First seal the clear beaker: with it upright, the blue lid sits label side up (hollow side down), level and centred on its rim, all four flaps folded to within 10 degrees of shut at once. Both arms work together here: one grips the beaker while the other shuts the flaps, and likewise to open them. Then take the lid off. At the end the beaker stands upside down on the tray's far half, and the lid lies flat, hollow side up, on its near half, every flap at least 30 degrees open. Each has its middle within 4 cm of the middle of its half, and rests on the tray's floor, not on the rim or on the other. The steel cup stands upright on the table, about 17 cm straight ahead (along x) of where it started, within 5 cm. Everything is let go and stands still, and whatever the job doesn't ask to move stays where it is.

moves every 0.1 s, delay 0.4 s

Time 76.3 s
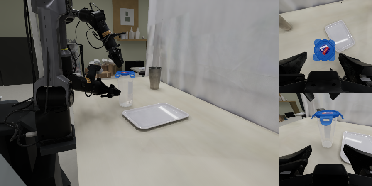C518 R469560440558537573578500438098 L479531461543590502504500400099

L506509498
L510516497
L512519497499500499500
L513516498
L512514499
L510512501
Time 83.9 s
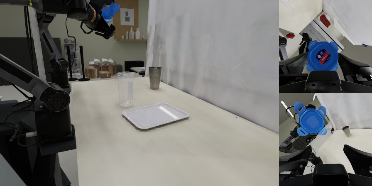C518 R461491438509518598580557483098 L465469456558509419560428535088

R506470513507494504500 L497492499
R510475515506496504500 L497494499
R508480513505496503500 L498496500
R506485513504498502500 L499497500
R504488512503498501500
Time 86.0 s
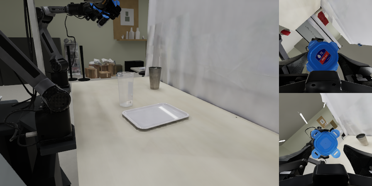C518 R465469449498500600576565502098 L465466457559504419559430540088

hold
R499499507500499501500
R499498512
R500497514501500501500
R502497512
R503497510
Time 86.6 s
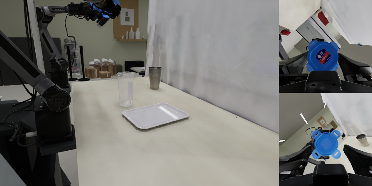C518 R465469450498499600577564502098 L465466457559504419559430540088

R503497509
R503498509
R503499509
R503499508
R503499505
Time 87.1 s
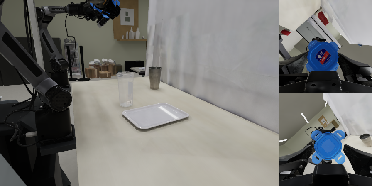C518 R464468455495499600576565504098 L465466457559504419559430540088

R503499502
R502499500
R502499500
R502498500500502500495
R502499500500502500495
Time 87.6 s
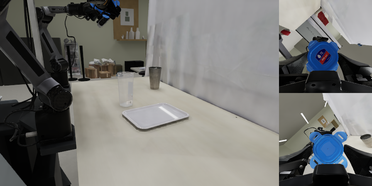C518 R464468458496499600576565504098 L465466457559504419559430540088

R502499500500501500491
R501500499500501500491
R500500499500500500491
R499500499500500500491
R499500499500500500495
R499500500500500500495
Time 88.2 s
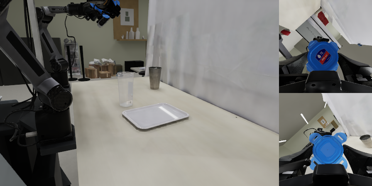C518 R464468458497499600576565503088 L465466457559504419559430540088

R500500499500500501495
R500500499500500500505
hold
hold
L500501500500499500514
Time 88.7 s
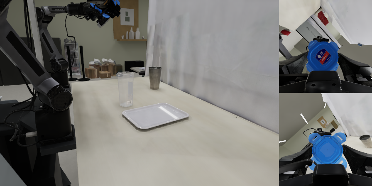C518 R464468458497499600576565503088 L465466457559504419559430540088

L500501500500499500512
L500501500500500500508
hold
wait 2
L491502512503499499500
L482504524506499499500
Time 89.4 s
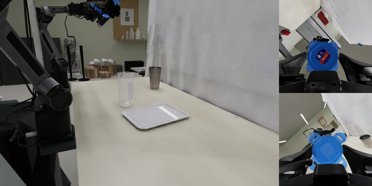C518 R464468458497499600576566503088 L465466457559503419559429540099

L482503522505499499500
R511511497495503500500 L484506513508500498500
R522521494490507500500 L489510508511500498500
R528527492487509500500 L491511507513499498500
R528532491485509501500 L495513507516498497500
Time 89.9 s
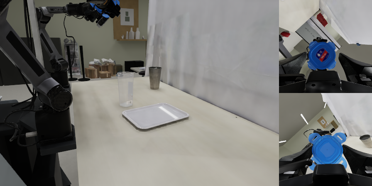C518 R464467458497498600576565503088 L463466462561504421556427539099

R527536490484508501500 L497513506517497496500
R524535491485507502500 L499511506516497495500
R522539491484507502500 L501510506516496494500
R522542491483507503500 L503509507517496493500
R520541492483506504500 L504508507516496493500
